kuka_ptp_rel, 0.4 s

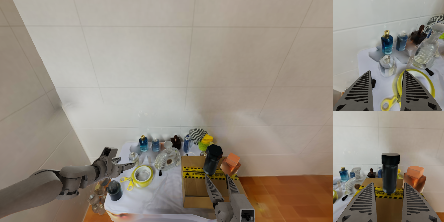R joints -105 -42 -22 -134 13 10 -43, 362 -187 202, 97 0 -25, 0 -100 2, 79. L joints 62 74 24 -120 -69 19 18, 514 245 98, 70 -25 -67, -34 -94 0, 84. Base. Camera 44 26 743, 84 0 -55, 0 -100 0

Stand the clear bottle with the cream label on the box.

R: GRIP(79.5)
L: PTP_REL {A1 -4.51, A2 -4.72, A3 3.30, A4 3.79, A5 3.27, A6 2.28, A7 -1.47}
L: GRIP(85.9)
